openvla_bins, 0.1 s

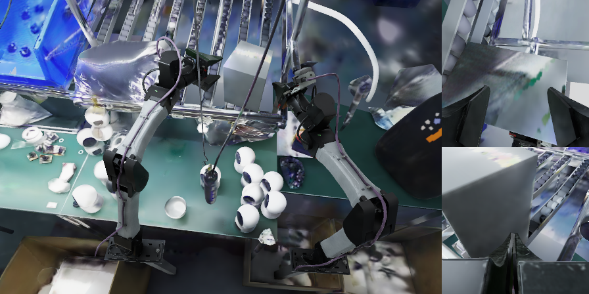R 186 -211 820, -47 -83 31, 88 -43 20, 0. L -14 -279 855, 64 -57 51, 12 -59 -80, 72. Camera 983, 1 -53 -85

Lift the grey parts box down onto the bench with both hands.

126 126 128 129 127 128 0 130 127 128 129 128 127 207
